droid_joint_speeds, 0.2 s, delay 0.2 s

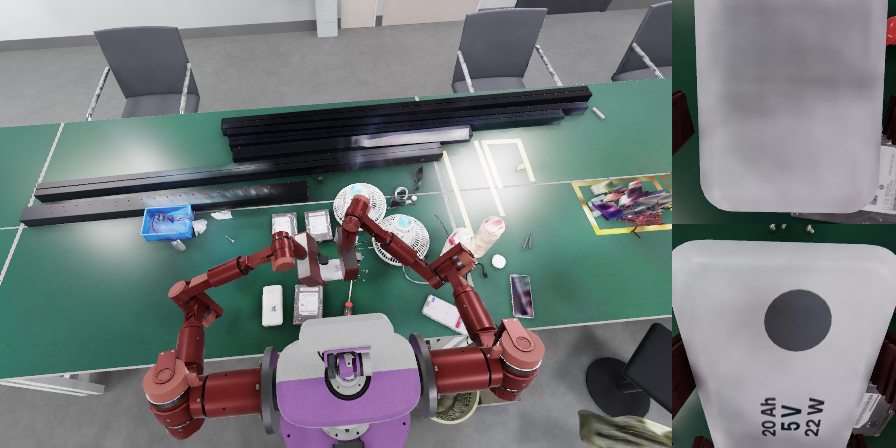R joints 158 -91 -135 -82 58 124 149, 404 -36 117, -2 7 -100, -100 -8 1, 74. L joints 28 79 -24 -104 -67 92 5, 401 41 116, 2 -36 -93, -100 -5 0, 92. Camera -98 21 1300, 50 -3 -87, -9 -100 -1

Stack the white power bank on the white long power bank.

[0.00, 0.00, 0.00, 0.00, 0.00, 0.00, 0.00, 0.64, 0.00, 0.01, 0.01, 0.01, 0.01, 0.00, 0.00, 0.66]
